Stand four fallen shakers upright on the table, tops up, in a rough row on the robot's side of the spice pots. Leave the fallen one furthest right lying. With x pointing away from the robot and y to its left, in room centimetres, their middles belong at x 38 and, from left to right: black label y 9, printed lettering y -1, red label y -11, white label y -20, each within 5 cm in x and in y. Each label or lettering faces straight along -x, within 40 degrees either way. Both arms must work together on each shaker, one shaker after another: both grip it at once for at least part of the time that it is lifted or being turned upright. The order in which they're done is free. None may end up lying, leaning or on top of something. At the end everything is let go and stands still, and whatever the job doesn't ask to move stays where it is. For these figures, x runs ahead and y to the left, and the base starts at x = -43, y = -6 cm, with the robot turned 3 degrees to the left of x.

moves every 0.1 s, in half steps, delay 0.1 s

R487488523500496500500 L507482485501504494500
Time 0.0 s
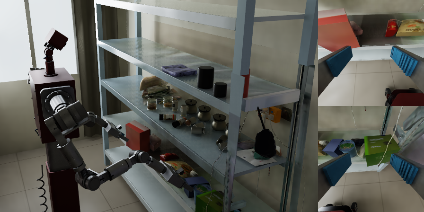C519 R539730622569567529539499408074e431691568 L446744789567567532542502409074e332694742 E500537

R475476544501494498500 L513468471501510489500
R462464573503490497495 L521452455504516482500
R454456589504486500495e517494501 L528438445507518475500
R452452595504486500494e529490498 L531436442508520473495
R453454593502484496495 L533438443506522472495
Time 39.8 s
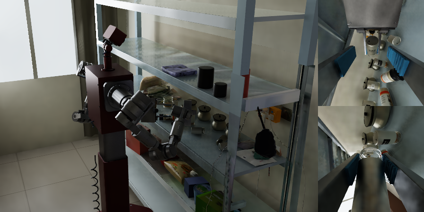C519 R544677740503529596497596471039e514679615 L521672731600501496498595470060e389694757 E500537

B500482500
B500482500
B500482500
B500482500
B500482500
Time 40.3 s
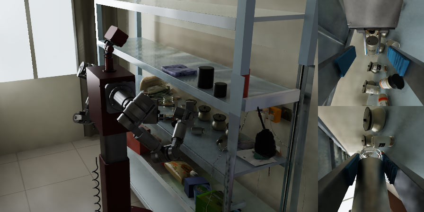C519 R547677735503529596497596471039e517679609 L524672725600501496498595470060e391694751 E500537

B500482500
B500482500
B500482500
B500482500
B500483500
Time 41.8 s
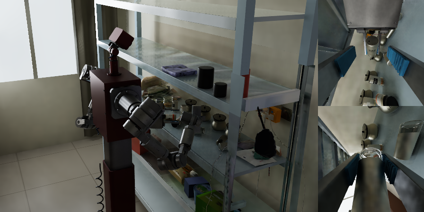C519 R555677718503529596497596471039e525679592 L531672708600501496498595470060e399694734 E500537

B500482500
B500482500
B500482500
B500482500
B500482500
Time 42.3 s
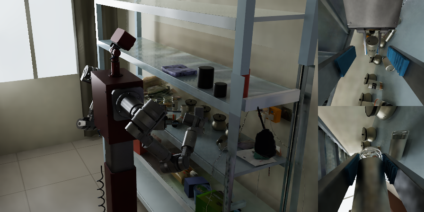C519 R557677712503529596497596471039e527679586 L534672703600501496498595470060e402694729 E500537

B500482500
B500482500
B500482500
B500487500
B500492500
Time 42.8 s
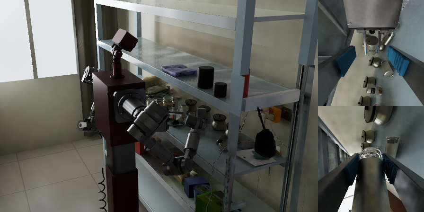C519 R560677707503529596497596471039e530679581 L537672697600501496498595470060e404694724 E500537

hold
hold
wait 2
L517504497
L535506496503500499500
L547506498
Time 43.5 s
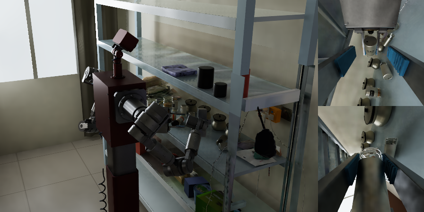C519 R560677706503529596497596471039e530679580 L540673696600501496498596472060e408694721 E500537

L556504497
L554500498e545502479
L547498499e537500482
L533500500
L522500499
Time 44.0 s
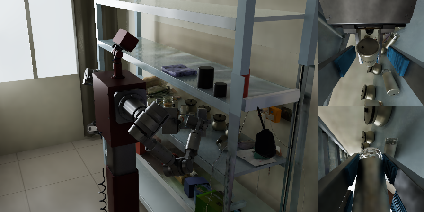C519 R560677706503529596497596471039e530679580 L553674695600501496498596472060e418695719 E500537

L511498501500500500470
L502498501500500500470
L500498500500500500489
L500500500500500500492
L500500500500500500492
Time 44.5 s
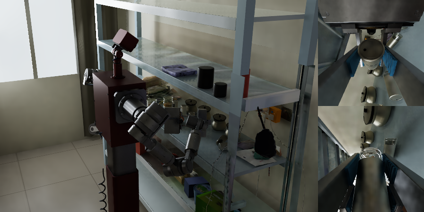C519 R560677706504530595497596471039e530679580 L554674695600501496498596471039e421695719 E500537

L500502500500500500492
hold
hold
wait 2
R500500500497500503490 L500496500497500503490
R498498499492500507490 L500492500493500506490
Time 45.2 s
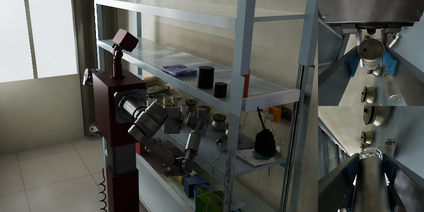C519 R560677706503531595496595470039e531679581 L554673695600502496497595470039e422695719 E500537

R498494499491500509490 L500490500490500508490
R500494500489500510490 L500488500489500510490
R500494500490500508490 L501488498490500508490
R499494497490500507490 L501492498490500507490
R499498497494500504518e518486499 L500496500496500505490
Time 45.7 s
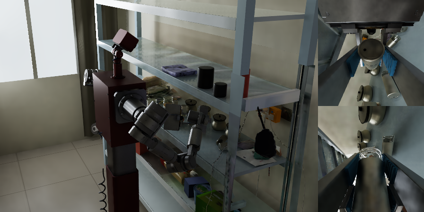C519 R560676706501539592489592461039e534676583 L554671695600509496490592462039e425695721 E500537

R500500500499500502518e513492495
R502500501500500500506 Le495500491
Le495500491
hold
hold
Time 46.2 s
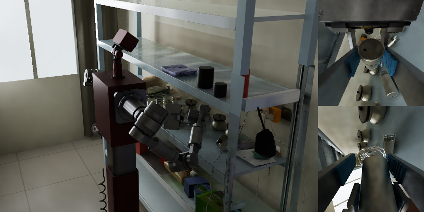C519 R560675706500538592488592462056e536675582 L554671695599510496489592462039e426695720 E500537

R499494484502500501500 L502500501498500499490
R500486467504500500500 L501500503
R504478449509498495500 L501504518485496500490
R506476434510498492500 L502506529472492498490
R515486439506500478500 L502510547460496495490
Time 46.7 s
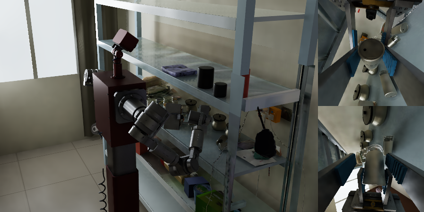C519 R560670696501533594492594467056e536677575 L555672699600509497491587452039e424695721 E500537

R519498454500498467500 L505512557452502493490
R524504463495498458500 L510514560452506500490
R529508465494498451500 L512512560450508503490
R528510467494498451500 L520508558452508513490
R528508469493498453500 L525510556456508524490e548478617
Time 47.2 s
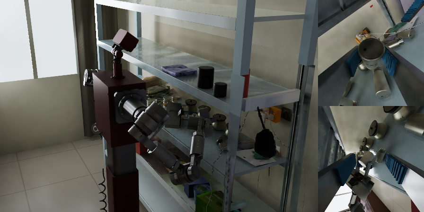C519 R567670685512533594530589465056e536678563 L558676714599510489485556418039e425693732 E500537

R527508471493496453500 L529504551462500531490
R524506471497496454500 L531506547468496536490
R521504468496496456500e488506464 L526502543472486536490e582466542
R520504467494496460500 L522502539476476537490
R519504469493496462500 L515500535481466531490
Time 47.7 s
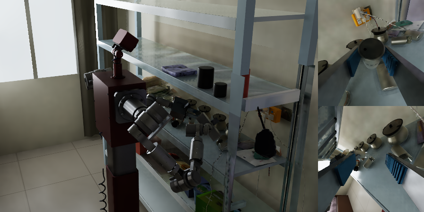C519 R573671677522530593565566463056e535678553 L564678727592539492482523404039e442686746 E500537

R521502470494498460500 L506502534483460523490
R519504469494496460500 L500502529484456515490
R519504469493496462500 L493504525484452510490
R520504467492496459500 L486508525487450505490
R522504466491494456500 L484512521487452499490e513496462
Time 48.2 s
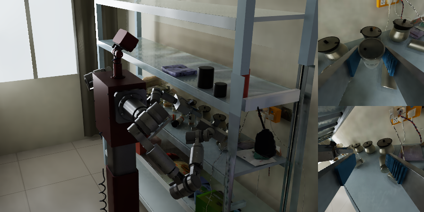C519 R578671669530525592587534463056e535676542 L564679735583551523522508403039e456684732 E500537

R523504464490494456500 L485526517488464501490e509496495
R523502464490496456500 L491536514490476507490
R517502477495496469500e513472462 L500542509490486507490
R509504491498498486500e516472474 L505546504493496510490e505494527
R502502496497500492500 L504534502494500508490e508492539
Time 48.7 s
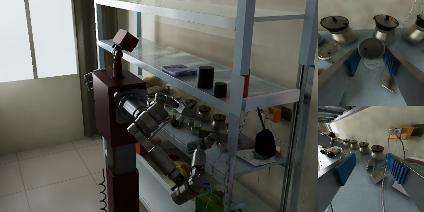C519 R582672662533520592594502466056e536672532 L562689737573559534542501409039e458683727 E500537

R501500498 L504520502
L503514503498500504490
Re508488493 L502512501
Re510488493 L500508500e503496517
L500504500e503496517
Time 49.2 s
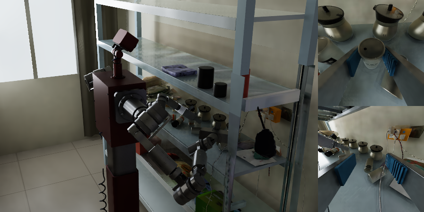C519 R582672662534521592594501465056e537670531 L563691738573560533541501409039e459682732 E500537

hold
L501504498
L501504498
hold
L498504499
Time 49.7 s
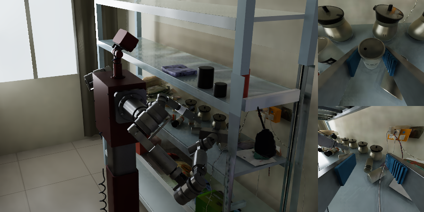C519 R582672662534521592594500465056e537670531 L563691738573560534541501409039e460682733 E500537

L498504499
L500504500497500501518
L500504500497500501518
L500502500500500500507
hold
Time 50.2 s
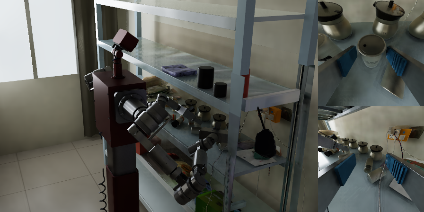C519 R582672662534521592594500465056e537670531 L563692738572561533541501409056e459682733 E500537

hold
hold
L491490496502500496500
L482480492503500493500
L465460481506500483500
L448444474508500477500
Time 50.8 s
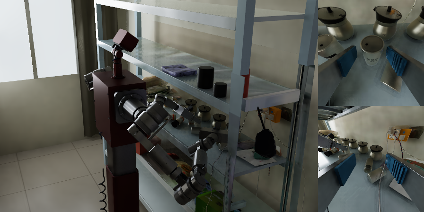C519 R582672662534521592594500465056e537670531 L558687736576555535541500409056e456684734 E500537

L467468461504520486500
L493496453496540498500
L508514440501544503494e474510519
L516522426505544503494e481508502
L498522462502536505495
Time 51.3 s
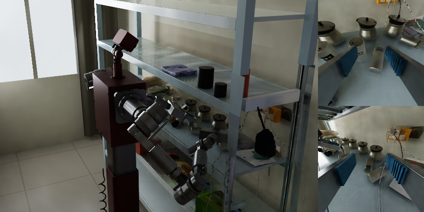C519 R582672662534521592594500465056e537670531 L556685721586551510511501401052e447687740 E500537

L479518502497530507500
L481512509497522505500
L489508506500516504500
L495504502499508502500e495500506
Le495504491
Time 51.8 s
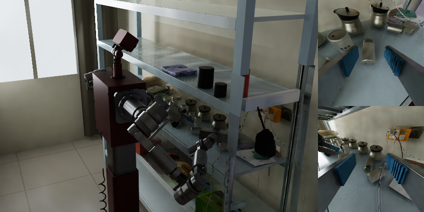C519 R582672661534521592594500465056e537670531 L552688722584555494492500400049e443686748 E500537

hold
hold
hold
L504518502501496503505
L506534505504492506505
L513544501503496508500
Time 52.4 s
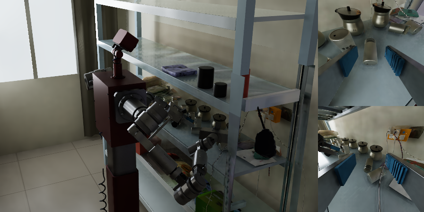C519 R582672661534521592594500465056e537670531 L553692722583556497495501400054e443687747 E500537

L518548499500500509500
L516536499499500506500
L512524499500500504500
L509518500
L506512501499500502500e503502488
